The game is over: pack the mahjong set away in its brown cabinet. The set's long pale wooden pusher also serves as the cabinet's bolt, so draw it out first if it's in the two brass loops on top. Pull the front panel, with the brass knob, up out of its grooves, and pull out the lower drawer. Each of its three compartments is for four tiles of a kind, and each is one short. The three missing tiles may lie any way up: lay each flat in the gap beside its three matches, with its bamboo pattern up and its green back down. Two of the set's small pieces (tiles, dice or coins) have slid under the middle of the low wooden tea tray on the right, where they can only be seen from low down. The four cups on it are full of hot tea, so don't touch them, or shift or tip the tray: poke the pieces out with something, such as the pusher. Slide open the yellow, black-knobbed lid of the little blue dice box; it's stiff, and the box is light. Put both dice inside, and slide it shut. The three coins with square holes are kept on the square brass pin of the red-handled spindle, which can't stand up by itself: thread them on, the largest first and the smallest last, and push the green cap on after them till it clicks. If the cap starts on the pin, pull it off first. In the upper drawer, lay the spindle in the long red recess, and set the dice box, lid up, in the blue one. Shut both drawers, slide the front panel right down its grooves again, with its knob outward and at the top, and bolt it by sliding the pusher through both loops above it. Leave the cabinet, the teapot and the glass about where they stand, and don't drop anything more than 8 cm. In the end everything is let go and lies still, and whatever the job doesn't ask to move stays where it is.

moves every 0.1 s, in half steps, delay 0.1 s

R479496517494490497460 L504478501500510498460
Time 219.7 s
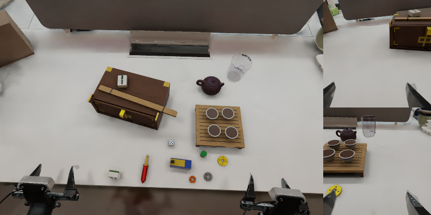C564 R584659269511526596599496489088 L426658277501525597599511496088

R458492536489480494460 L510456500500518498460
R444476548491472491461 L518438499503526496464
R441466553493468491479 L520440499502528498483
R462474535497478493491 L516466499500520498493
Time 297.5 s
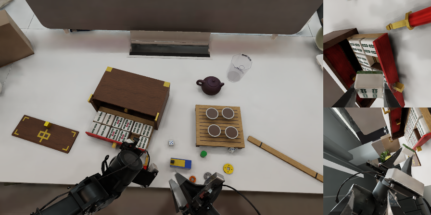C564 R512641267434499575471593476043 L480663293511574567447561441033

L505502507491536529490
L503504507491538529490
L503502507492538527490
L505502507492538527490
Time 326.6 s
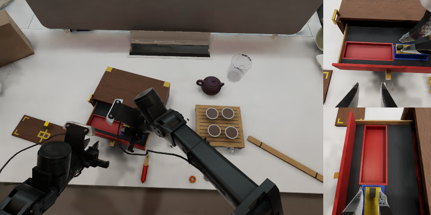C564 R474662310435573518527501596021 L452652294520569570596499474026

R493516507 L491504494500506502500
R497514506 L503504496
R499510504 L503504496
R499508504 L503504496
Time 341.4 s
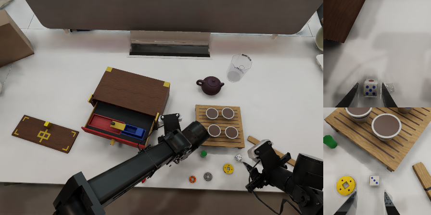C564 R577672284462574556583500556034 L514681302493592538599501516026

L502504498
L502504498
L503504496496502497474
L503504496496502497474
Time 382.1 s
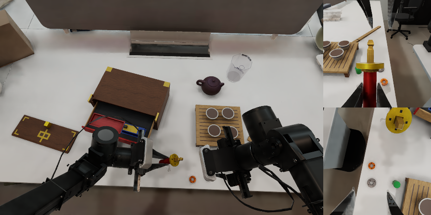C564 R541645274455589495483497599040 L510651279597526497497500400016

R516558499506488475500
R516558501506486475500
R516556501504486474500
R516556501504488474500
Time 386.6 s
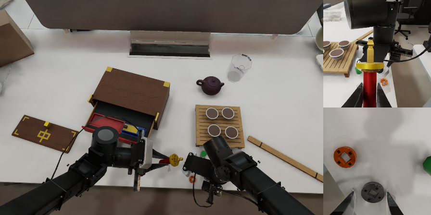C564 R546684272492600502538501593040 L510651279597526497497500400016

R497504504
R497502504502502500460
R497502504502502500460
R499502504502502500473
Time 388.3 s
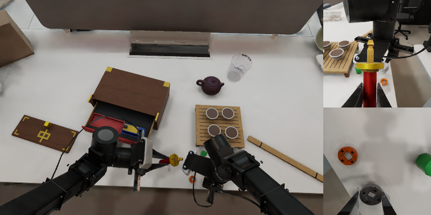C564 R546680272492600503539500592028 L510651279597526497497500400016

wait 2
L500500500500500488490
L500498500498500475490
R496470501497508508490 L498496498496502471490
R490440500496518514490 L498488498498502471490
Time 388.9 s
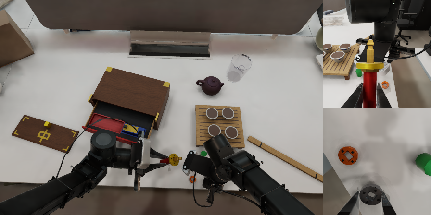C564 R546679272492600503539500592028 L510652279599517498498500400016

R486426500493522517490 L498488498500502474490
R486428496491522519490 L499490496501500484490
R489428494489524519490 L498492498499500492490
R487426494491524519490 L498496498
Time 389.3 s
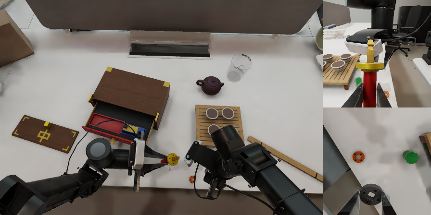C564 R544665274482598503550506586028 L510651279600503497497501400016

R487426494491524519490
R487426494491522519490
R486428496491522519490
R480428497491524521490
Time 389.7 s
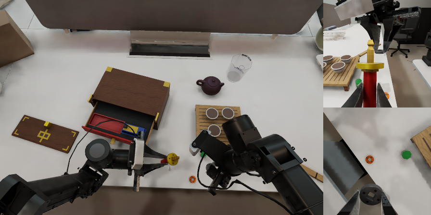C564 R541650274472596503561515577028 L510651279600503497497501400016

R478428499490526523490
R480442497491522519490
R461458502491524519490
R442470507491524521490
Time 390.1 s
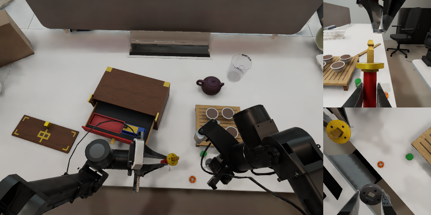C564 R538638274462592505570525566028 L510651279600503497497500400016

R437476512493522521490
R445486516493518517490
R453494515496516514490
R460498512496512512490
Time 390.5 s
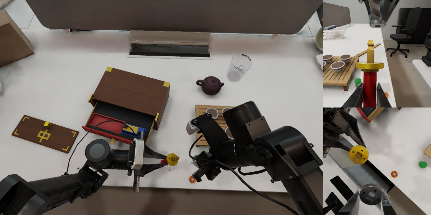C564 R528634276454589507575535556028 L510651279600503497497500400016

R466500511498508510490
R472502510498506510490
R474500508499506508490
R477502506497504508490
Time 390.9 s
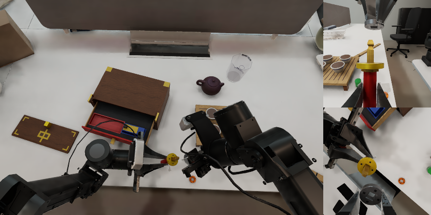C564 R523634277451587509577538551028 L510651279600503497497500400016

R479502507499504506490
R478500509499504506490
R481500507499504506490
R487502506
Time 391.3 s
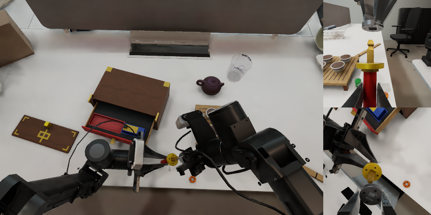C564 R520634278449586509578541548028 L510651279600503497497500400016

R491500507
R493500505
R493500503
R493500503
R495500503
R495500503
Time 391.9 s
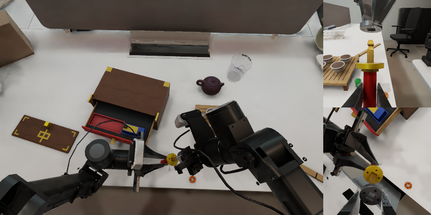C564 R519634278449585510578541547028 L510651279600503497497500400016

hold
hold
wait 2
R496508499500498500490
R492516497498496498490
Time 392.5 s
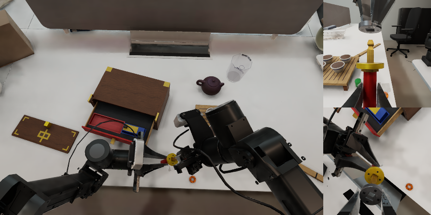C564 R519634278448585509577542547028 L510651279600503497497500400016

R494514497
R498508498
R498508500
R496512499
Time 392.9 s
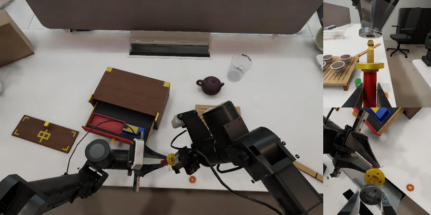C564 R518636278448585508577542548028 L510651279600503497497500400016

R494516499
R494516501
R492520501
R490522500
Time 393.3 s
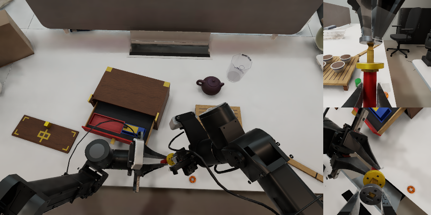C564 R516638278448585508577542548028 L510651279600503497497500400016

R488522502
R489522502
R494514501
R498506502
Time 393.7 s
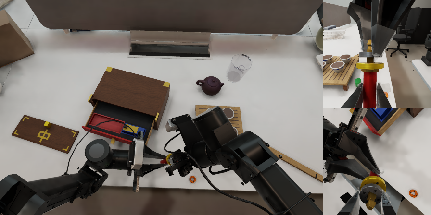C564 R514642278448585507577542548028 L510651279600503497497500400016

R500502502502500498514
R500502502502500498511
R500502500502500498509
R502504500
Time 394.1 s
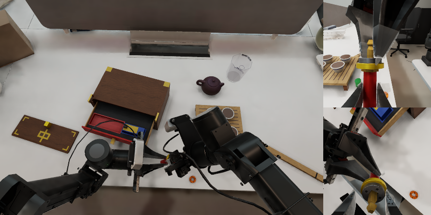C564 R514642278448585508576542549038 L510651279600503497497500400016

R504504501
hold
R516474499
R531446499
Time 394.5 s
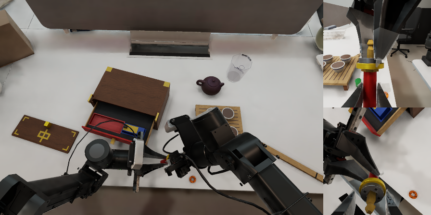C564 R514642278449586508577541549038 L510651279600503497497500400016

R539430496
R524456492
R517514482495502491500
R519556481493506481500
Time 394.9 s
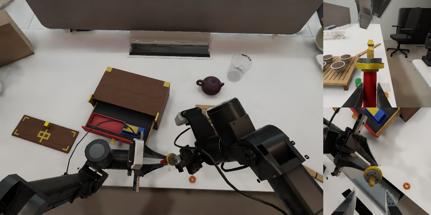C564 R520633279450586510578540548038 L510651279600503497497500400016

R523568485496510477500
R522566489498514475500 L484500499500492500490
R522566489500514476500 L470498497500486502490
R522564489499514478500 L464494496502484500490
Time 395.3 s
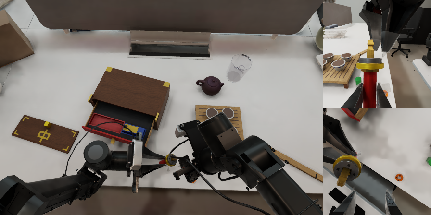C564 R523645275462592508585531543038 L509651279600503499499500400016

R524564490498514475495 L464496496502482500490
R522562491498514475495 L462498494500482500490
R522562491497514477500 L466496497502484498490
R515542494498510486500 L478496499502490498490
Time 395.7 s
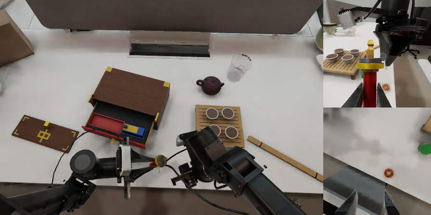C564 R528659272480597509592516534034 L501651277599504511511499401016

R513532496500508488500 L482496499502492498490
R511532496500506488500 L480496497502492500490
R513534494498506486500 L482496499502492500490
R511528496500506488500 L486498500500492500490
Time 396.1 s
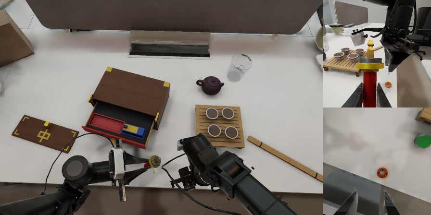C564 R530665271488599509595509530034 L497650277598503517517500401016

R511524496500506490500 L488502498500494500490
R509520497499504492500 L490500498
R509518497499504494500 L490498500500496500490
R509516497499504494500 L490498498
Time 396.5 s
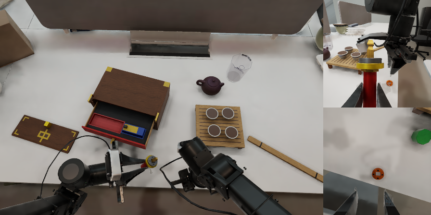C564 R531669270493599509596505528034 L495650277598504520520500402016

R509518495499504492500 L490500498500496500490
R509516497499502492500 L492502499
R507510497 L496500499
R504504499
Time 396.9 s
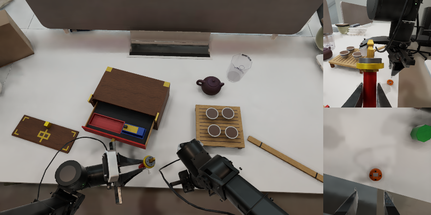C564 R532672270496600509597502526034 L494650276597504522522500402016

R504504499
R504504499
R504502499
R504502499
hold
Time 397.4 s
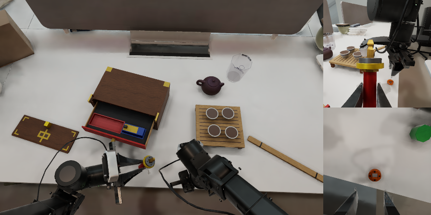C564 R532672270497600509597501526034 L494650276597504522522500403016

hold
hold
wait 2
R500526502
R500548502
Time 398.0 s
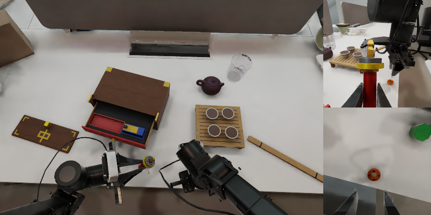C564 R532673269498600508597500526034 L494650276597503522522500403016

R497552506
R494532509
R494520509
R497520508
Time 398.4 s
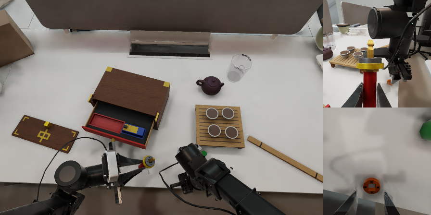C564 R532681269498600508597500526034 L494650276597503522522500403016

R497518506
R497512506
R497504506
R497500504
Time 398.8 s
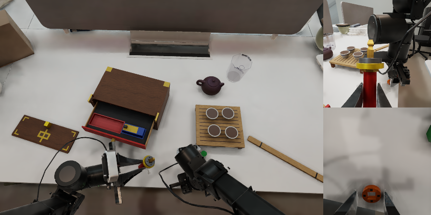C564 R532684269498600508597500526034 L494650276597503522522500403016

R497500504502502502467
R499500504500502502467
R500500502500500500479
R498500502500500500479
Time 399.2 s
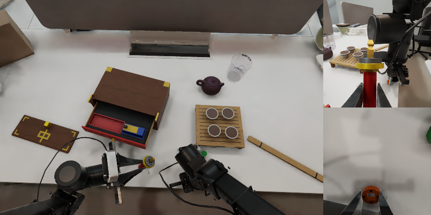C564 R532684270498600508597500525022 L494650276597503522522500403016

R498500500500500500479
R500482500
R500464500
R500468500
R502484498
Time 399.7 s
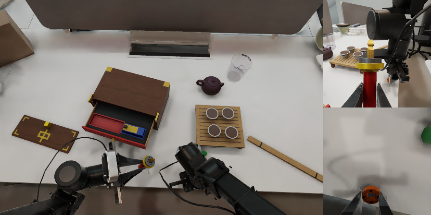C564 R532681270498600508597500525022 L494650276597503522522500403016

R503496496
hold
hold
hold
hold
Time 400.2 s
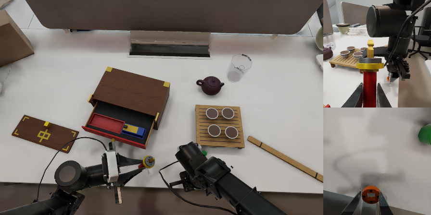C564 R532680270498600508597500525022 L494650276597503522522500403016

hold
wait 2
R487460504498500510490
R475422506495500517490
R456402511494500525490
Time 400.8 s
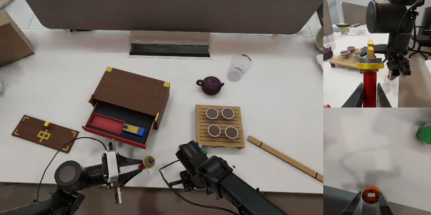C564 R531675271495600508597503525022 L494650276597503522522500403016

R448410508492500525490
R444414505490500525490
R443414505490500525490
R443416505488500522490
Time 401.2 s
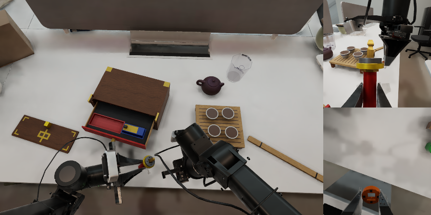C564 R521656274478597506595520524022 L494650276597503522522500403016

R440416507488500522490
R441416505488500524490
R441414505488500524490
R455446501491500521490
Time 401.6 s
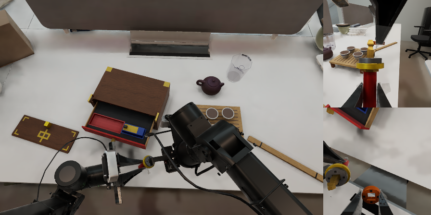C564 R510639277464593502591535523022 L494650276597503522522500403016

R470480497492500515490
R480496499492500511490
R479494503494500511490
R477492503496500512490
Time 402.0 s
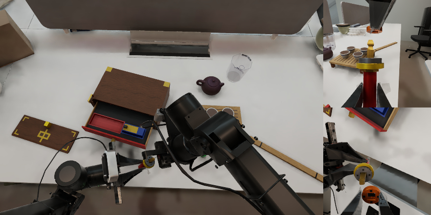C564 R506634277457590499588542521022 L494650276597503522522500403016

R477492504498500514490
R481492505498500512490
R487496504499498508490
R491498503
